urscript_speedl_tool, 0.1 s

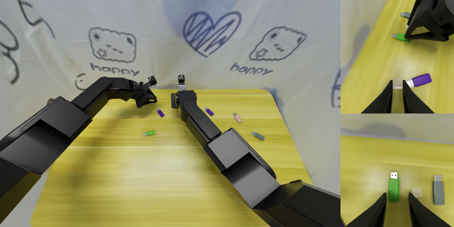R 51 561 394, -4 85 52, 100 0 8, 33. L -74 533 385, 65 73 21, 31 0 -95, 15. Base. Camera 593, 0 87 50, 100 0 0

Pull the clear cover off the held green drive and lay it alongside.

speedl(in_tool([0.013, 0.192, -0.079, -0.11, 0.01, -0.15]), a=5) # right
rq_move(171) # right
speedl(in_tool([0.110, 0.011, 0.103, -0.01, 0.07, 0.02]), a=5) # left
rq_move(255) # left
set_base([0.000, 0.000, 0.00])
